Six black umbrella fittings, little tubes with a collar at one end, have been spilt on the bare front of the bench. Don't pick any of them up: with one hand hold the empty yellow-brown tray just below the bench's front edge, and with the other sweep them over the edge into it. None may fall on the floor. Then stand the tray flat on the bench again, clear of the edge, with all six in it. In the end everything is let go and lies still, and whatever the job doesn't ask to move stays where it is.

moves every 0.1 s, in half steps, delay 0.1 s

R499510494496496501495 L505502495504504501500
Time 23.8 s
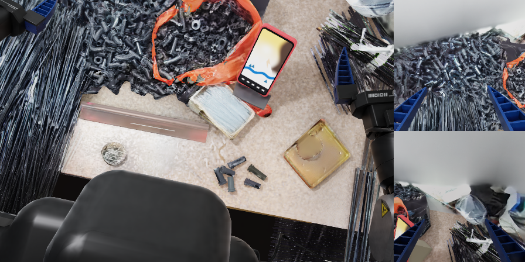C581 R580694315494525597600501506102e577704188 L428696347539555574588500453102e369691250

R500522488494492501495 L513502490508508503500
R507546477488486500484 L523506479515516504500
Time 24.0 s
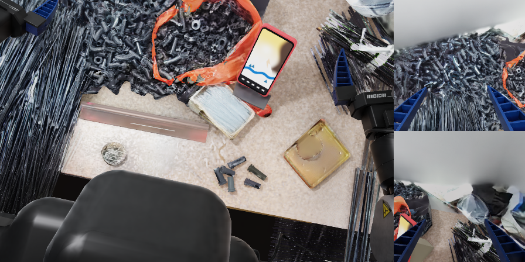C581 R579695315491526596600501509099e578703187 L429696347540554574587501451102e369692249

R508562467482482500487 L530508472519522506500
R513548476486490500493 L521510477510514503500
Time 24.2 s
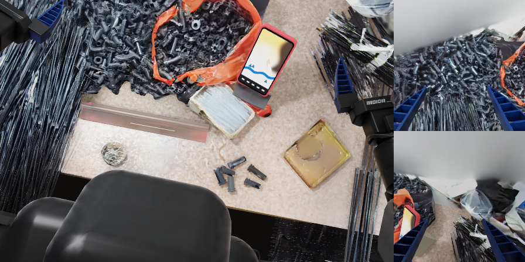C581 R578700312484530594599502516089e579701185 L432697345544550575584507446102e370694246

R511548474486488500485 L519508479512514502500
R504558467482480500485 L529506474519520506500
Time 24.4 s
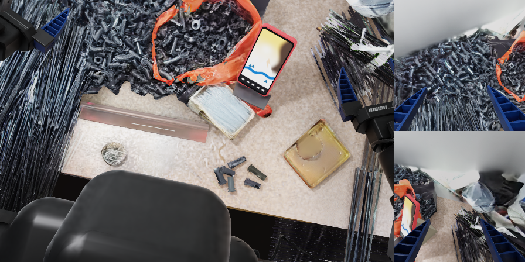C581 R579704310480535592598502520083e581698183 L434698342548547574580510441102e370696242

R510554472484486500491 L525510476513514504500
R508552473484486502484 L525510476513516504500
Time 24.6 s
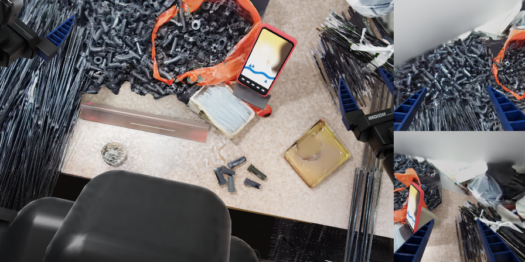C581 R579710306474540588596504527072e582696182 L437698340552543574576516437102e371698238

R504562467482480502486 L530510472519522506500
R506552473484486500492 L525512474513516504500
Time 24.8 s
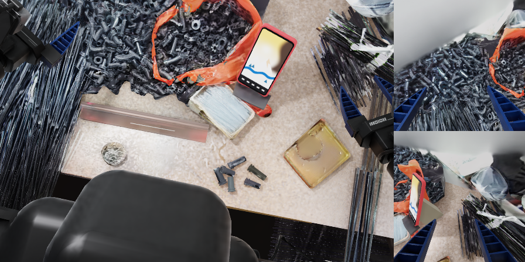C581 R579715303468545583594506533062e583695183 L439699338556540573571522433102e371699235

R505550475484486502485 L525512474513516504500
R500558470484480502485 L532508471519522506500
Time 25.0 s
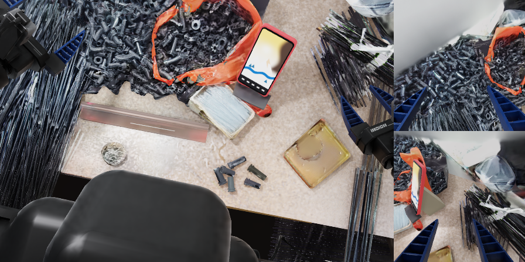C581 R580721300463549579592508538055e585694183 L442700335560537571566527430102e372699232

R505552475486484502491 L525512474512516502500
R505550475486484500486 L525512476512516502500
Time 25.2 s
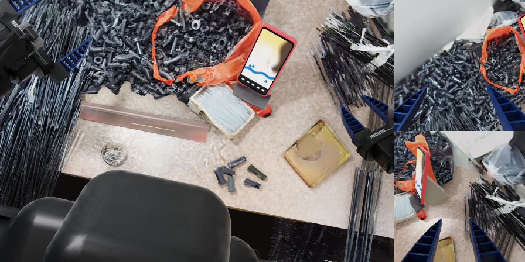C581 R580726297458553573589511544045e586693185 L445700332564534569560533428102e372700229

R502556471484482500487 L531510474517520506500
R502552473484484502492 L523512477513516504500
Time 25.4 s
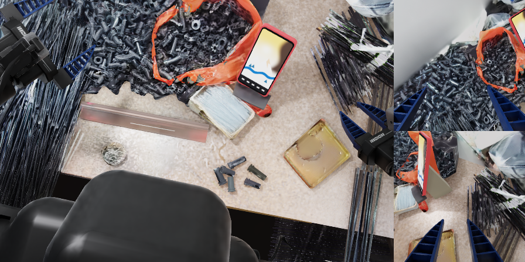C581 R580732294453557568586513549036e587693187 L448701330568531566555539426102e372700227

R502544482488488502494 L520510481510512503500
R502538486490490501495 L518508483510512503500
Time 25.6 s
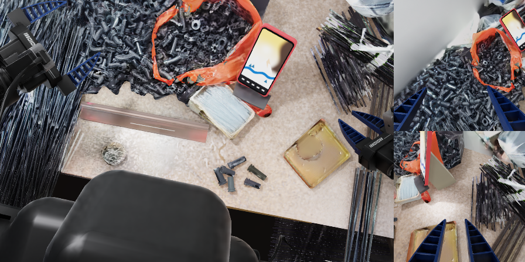C581 R580737292450560562583516553031e588692189 L450702328571529564550544425102e372700226

R500532486492492501500e516484512 L516506484508510501500
R501526490494494501500e517480508 L511506488506508501500
